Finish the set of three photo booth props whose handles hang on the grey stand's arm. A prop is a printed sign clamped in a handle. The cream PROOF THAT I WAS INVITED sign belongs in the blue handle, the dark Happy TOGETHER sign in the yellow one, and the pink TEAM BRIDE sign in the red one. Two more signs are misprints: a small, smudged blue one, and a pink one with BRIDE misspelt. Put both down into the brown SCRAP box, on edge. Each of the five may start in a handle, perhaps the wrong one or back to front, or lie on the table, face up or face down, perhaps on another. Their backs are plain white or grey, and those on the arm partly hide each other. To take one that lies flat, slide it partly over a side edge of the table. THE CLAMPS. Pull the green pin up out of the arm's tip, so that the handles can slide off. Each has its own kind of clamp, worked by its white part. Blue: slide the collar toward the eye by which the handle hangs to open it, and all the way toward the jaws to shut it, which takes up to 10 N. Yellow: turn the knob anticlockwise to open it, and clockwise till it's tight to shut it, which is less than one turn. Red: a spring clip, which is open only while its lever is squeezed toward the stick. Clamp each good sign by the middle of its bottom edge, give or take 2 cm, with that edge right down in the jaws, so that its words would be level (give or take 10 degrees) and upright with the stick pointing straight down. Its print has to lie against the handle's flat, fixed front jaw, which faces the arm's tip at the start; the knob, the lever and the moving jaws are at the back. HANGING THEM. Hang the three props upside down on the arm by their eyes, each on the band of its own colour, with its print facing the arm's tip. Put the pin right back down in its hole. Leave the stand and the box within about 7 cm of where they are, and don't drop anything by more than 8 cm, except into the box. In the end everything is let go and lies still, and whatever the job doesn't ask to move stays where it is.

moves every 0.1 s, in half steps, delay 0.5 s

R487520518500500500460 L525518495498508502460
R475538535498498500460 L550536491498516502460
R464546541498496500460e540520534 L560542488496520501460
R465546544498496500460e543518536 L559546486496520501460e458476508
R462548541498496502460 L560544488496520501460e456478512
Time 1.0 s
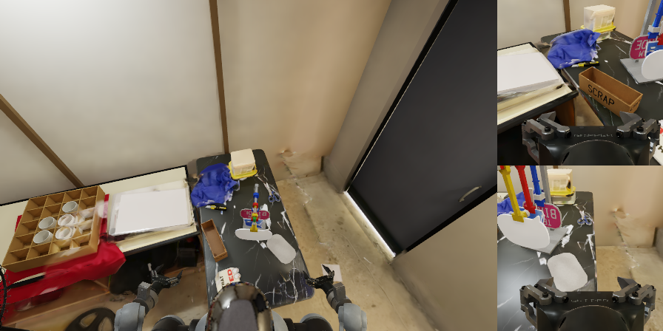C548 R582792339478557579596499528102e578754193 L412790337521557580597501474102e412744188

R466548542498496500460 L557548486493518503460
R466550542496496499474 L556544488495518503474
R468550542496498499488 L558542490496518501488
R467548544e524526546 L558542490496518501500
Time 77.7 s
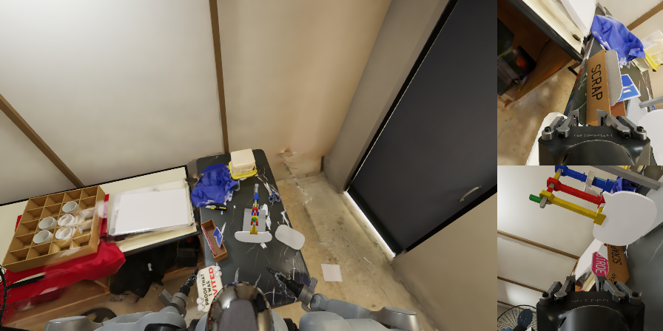C548 R525801339418502558519595524031e636731267 L433821339516554583559428535029e358717254

R500514443481518521500 L488536454518496476500e560560408
R495514449484510514500e492522471 L480538457508494487500
R497508479493502503500e497506479 L479536461510496487500
L490532456520496477500
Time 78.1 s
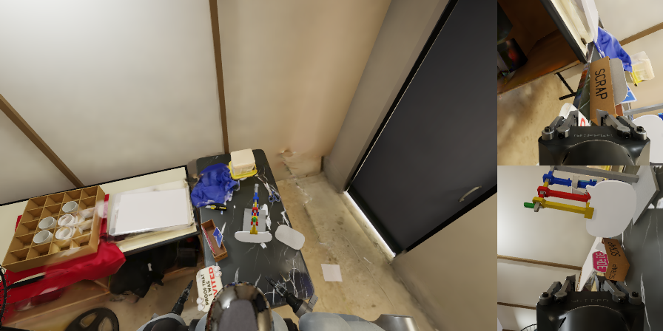C548 R525804328425500566509599510031e635734264 L426829327519539590543414528029e364727233

L488554440516494474500
L490556440516496476500
L501550450515496478500
L510548455513496480500e581572485
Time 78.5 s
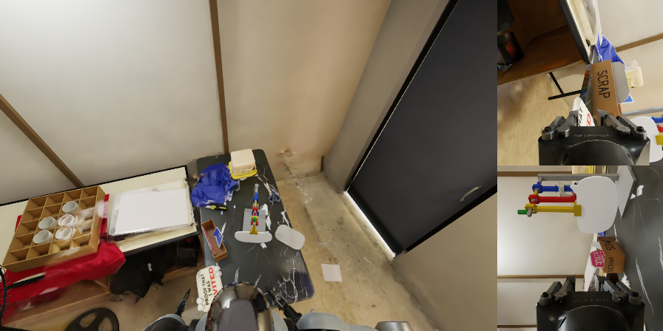C548 R524806319430500572500600500031e634737260 L425835320521527594530407520029e373736220

L508530473508498489500e556544488
L510518489
L520506501502500500500
L532504503501502496500
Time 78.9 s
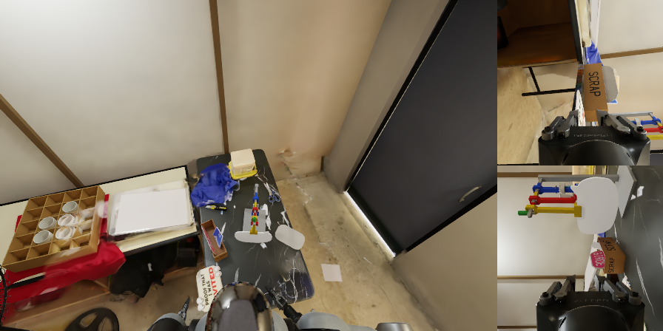C548 R524806320431500572500600500031e634737259 L425842310522508597510401506029e386750213

L524504499
L518504499500500498500e526508486
L518502499e529510484
L508504499
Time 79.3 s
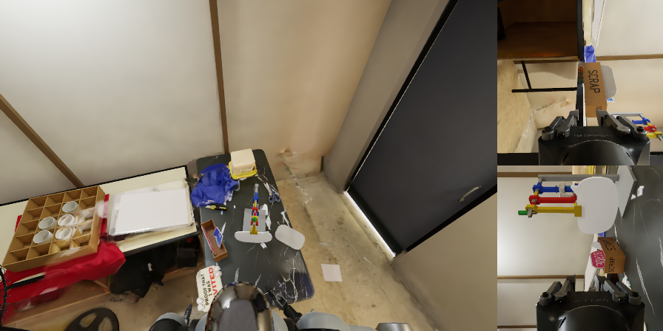C548 R524806319430500572500600500031e634737259 L428847305521502598503400501029e396759212

L506504499500500500500
L510502499
L512502500
L510502499500502498500
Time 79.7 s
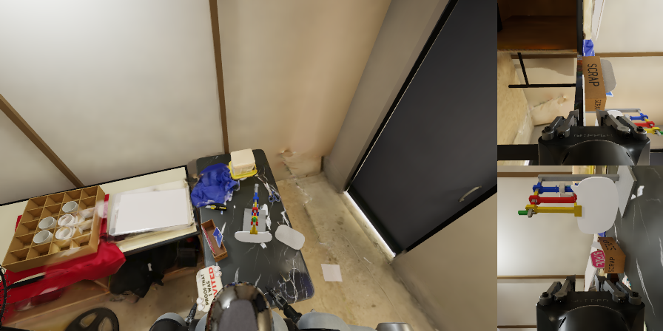C548 R524806319430500572500600500031e634737259 L434847306522500598501400500029e400761211

L506502499e516504490
Le514500490
L494502497
L496502497
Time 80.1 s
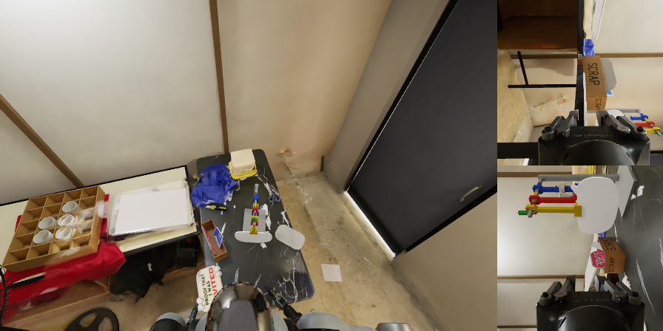C548 R524806319430500572500600500031e634737259 L436848306521500598501400500029e402762210

L496502497
hold
hold
hold
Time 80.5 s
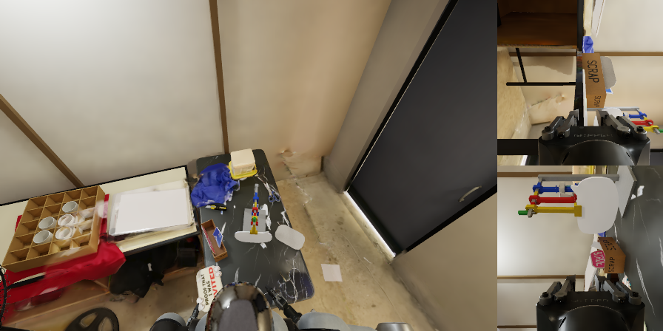C548 R524806319430500572500600500031e634737259 L437848306522499597499400499029e404763209

hold
hold
L505500519
L507500535
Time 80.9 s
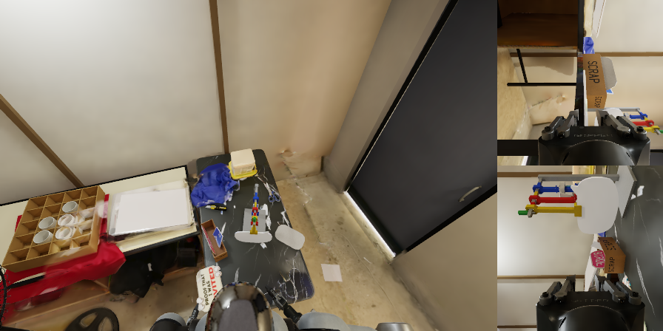C548 R524806319430500572500600500031e634737259 L437848306522500598500400500029e404763209

L508494542
L505496525
L503498519e510506497
L505498521e512506498
L503496521
L504498517
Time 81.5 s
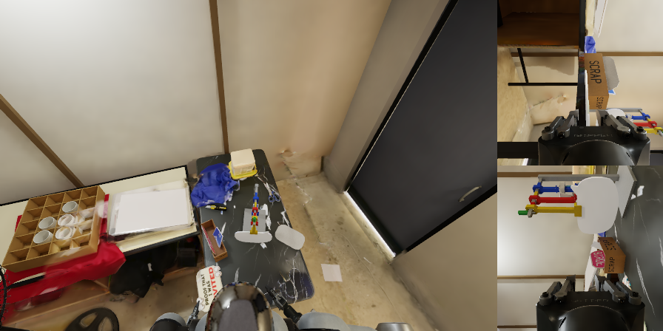C548 R524806319430500572500600500031e634737259 L438848310522500598500400500029e404764210

L504498515
L504498515
L506498515
L506496515
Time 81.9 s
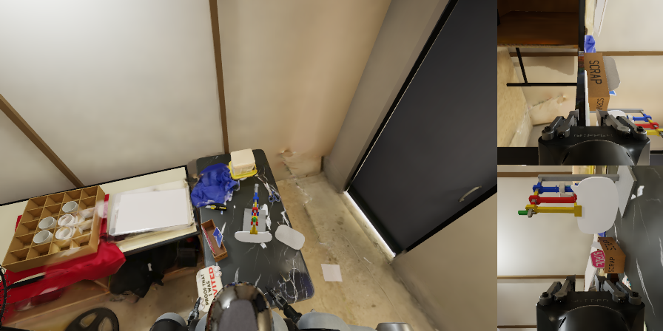C548 R524806319430500572500600500031e634737259 L439848314522500597500400500029e405765210

L505496511
L503498505502500500471
L502498502502500500471
L500500502500500500481
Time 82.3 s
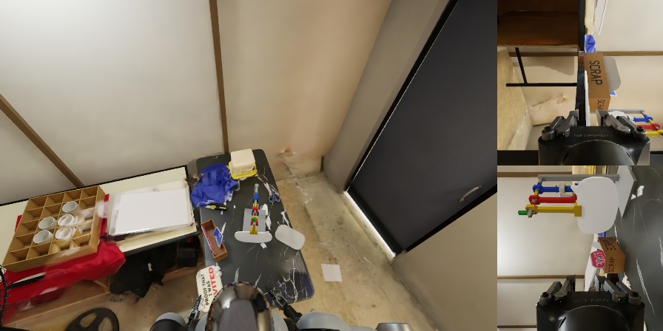C548 R524806319430500572500600500031e634737259 L439848316522500597500400500029e405765211

hold
Le507500495
Le507500495
hold
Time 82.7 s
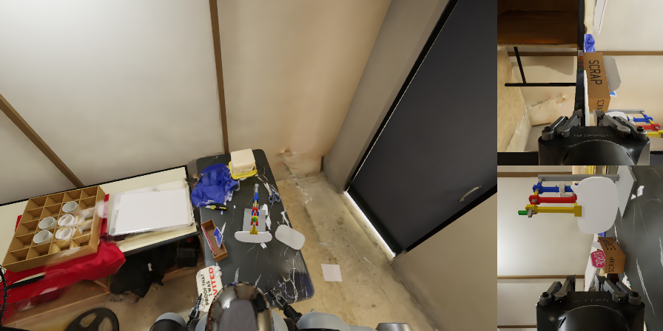C548 R524806319430500572500600500031e634737259 L440848318522500597500400500011e405766212

hold
hold
hold
L506470499
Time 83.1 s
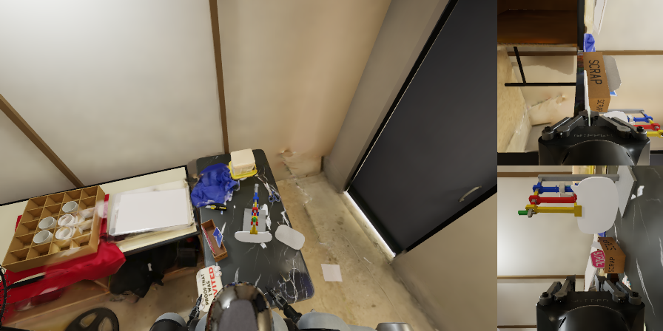C548 R524806319430500572500600500031e634737259 L440848318523500597500400500003e406766211

L512440500500504500497
L514422502502506500497
L507446507
L528454504502510498497
L544454502500518500497
L555444500502522500497e473470494
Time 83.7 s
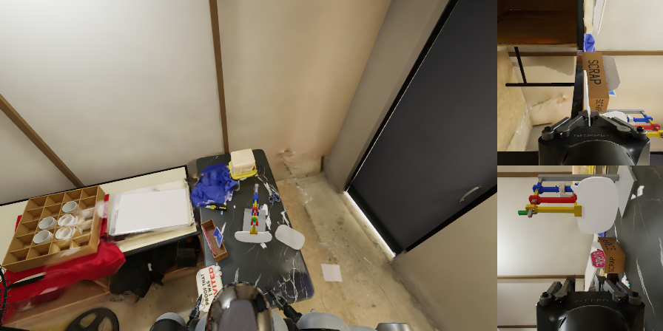C548 R524806319430500572500600500031e634737259 L440845317523501597500400501003e405764209

L540458502502514498497e487482492
L536462505502512498497
L548456505500518500497
L558448504500522500497
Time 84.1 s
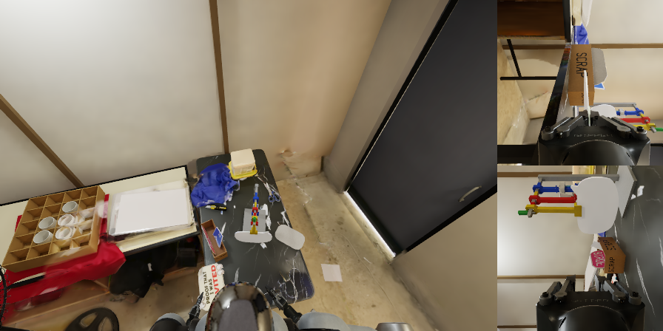C548 R524806319430500572500600500031e634737259 L444835318529501596501400501003e399757206

L540462504502514498497
L541466512502512498497
L552466518500516500497
L559454527502518498497
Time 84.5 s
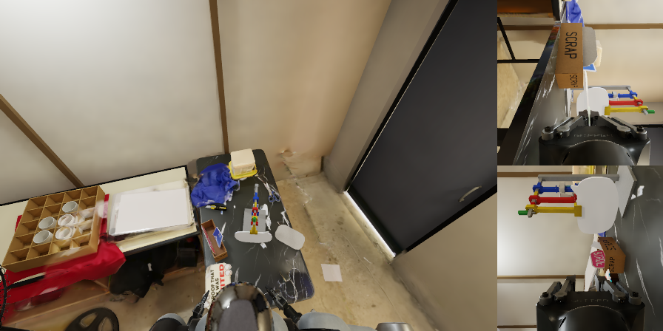C548 R524806319430500572500600500031e634737259 L453827318540500592500400500003e394752206

L558458533502514498497e498510512
L557464538502512500497e507518511
L554466544502512498497
L551470550502510498497
